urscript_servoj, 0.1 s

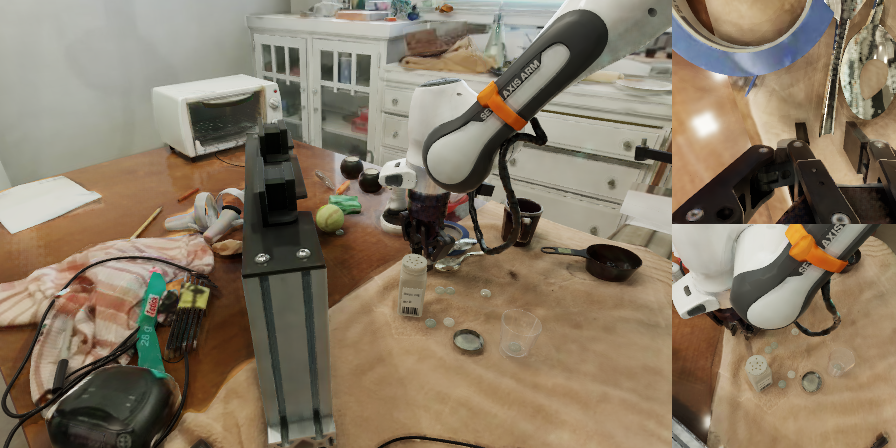R joints -8 30 -2 -116 0 144 -70, 589 -101 15, -1 0 -100, -87 50 1, 32. Camera 380 542 491, 46 -73 -51, -85 -53 -1
servoj([-0.1395, 0.5232, -0.0340, -2.0194, 0.0006, 2.5216, -1.2249])
rq_move(164)

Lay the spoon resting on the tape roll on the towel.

servoj([-0.1411, 0.5355, -0.0326, -2.0266, 0.0017, 2.5519, -1.2260])
